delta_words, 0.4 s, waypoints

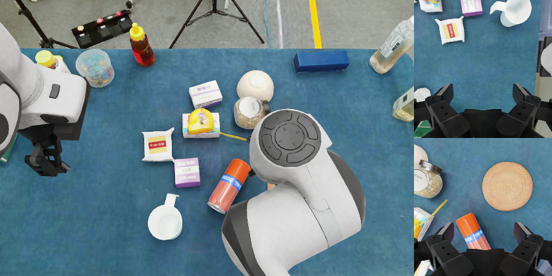R 140 635 188, 14 97 18, 53 8 -85, 85. L -254 526 200, 0 100 -3, -4 -3 -100, 85. Camera 831, 0 93 38, 100 0 0

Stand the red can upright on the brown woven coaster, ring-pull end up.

R left 71 down 89 near 5 tipaway 3 ccw 23 tipright 9
